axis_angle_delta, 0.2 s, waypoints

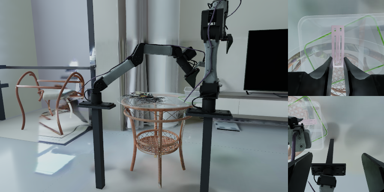R 271 -353 305, 47 -1 -88, 0 -100 2, 87. L 297 -222 95, 8 -63 -77, -100 -3 -8, 18. Camera -959 -281 252, 94 29 -18, 30 -95 0

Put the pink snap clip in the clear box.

right position: 0.0 0.0 0.0
left position: -0.2 0.3 -4.1; rotation: 0.84 0.54 0.00 4.4; gripper: 0.6
